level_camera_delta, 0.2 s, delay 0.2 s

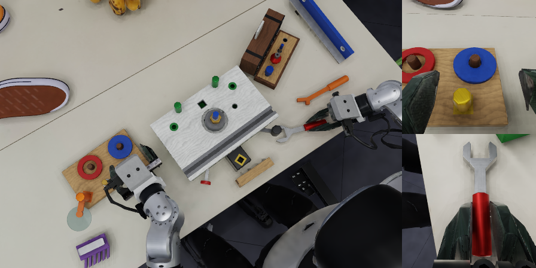R 267 753 214, -76 62 -20, -25 1 97, 16. L -155 713 130, -55 42 72, 80 0 60, 72. Camera 771, 1 97 25, 100 -1 0

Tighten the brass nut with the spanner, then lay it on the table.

R500500500500500500516 L499500500500500500501
